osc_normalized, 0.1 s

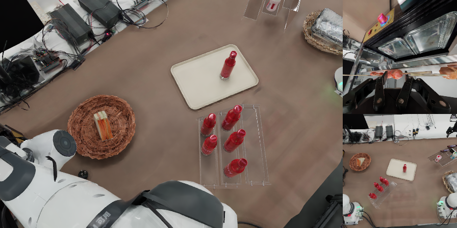R 590 345 290, 48 70 -53, -82 57 0, 53. Camera 147 10 1018, 28 -26 -92, -66 -75 0

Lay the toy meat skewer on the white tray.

[0.001, 0.008, 0.001, 0.000, 0.002, -0.004, -0.27]
